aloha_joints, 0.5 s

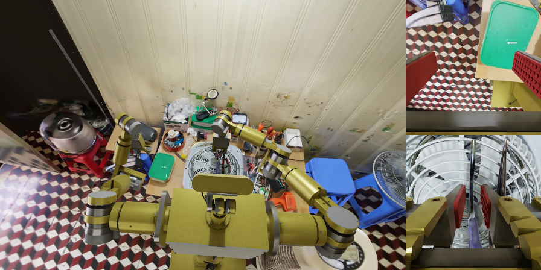R joints -27 115 -162 46 56 -92 -112, 469 -19 186, -6 3 -100, -4 -100 -3, 19. L joints -123 -84 107 -117 -24 143 -32, 419 431 228, 4 0 -100, 0 -100 0, 83. Camera -167 38 1352, 55 3 -83, 7 -100 0
[-2.144, -1.466, 1.874, -2.044, -0.418, 2.496, -0.563, 1.00, -0.470, 1.999, -2.822, 0.802, 0.973, -1.610, -1.958, 0.23]

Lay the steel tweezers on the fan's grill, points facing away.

[-2.144, -1.466, 1.874, -2.044, -0.418, 2.496, -0.563, 1.00, -0.443, 1.994, -2.814, 0.816, 0.990, -1.632, -1.952, 0.25]
